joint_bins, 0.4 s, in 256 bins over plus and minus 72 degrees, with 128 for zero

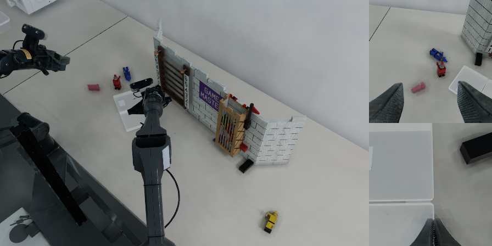R joints 49 145 -117 17 38 -29, 373 177 22, 21 49 -84, 92 -39 1, 2. L joints 14 32 -42 1 52 -1, 186 353 290, 78 23 -58, 28 -96 0, 55. Camera -108 -512 1010, 43 43 -79, 70 -71 -1

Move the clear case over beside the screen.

128 103 162 110 119 158 0 128 128 128 128 128 128 142
